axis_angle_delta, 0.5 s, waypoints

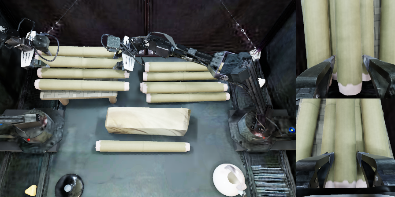R 264 142 167, 9 68 -73, 99 0 12, 43. L 263 425 186, 13 -41 -90, -99 1 -15, 47. Camera -303 17 959, 44 -2 -90, -1 -100 2

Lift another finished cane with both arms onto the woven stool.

right position: 0.0 0.2 0.5; rotation: 0.97 -0.23 -0.03 1.8; gripper: 2.9
left position: 0.3 0.3 -1.0; rotation: -0.44 -0.07 0.90 1.3; gripper: 2.9
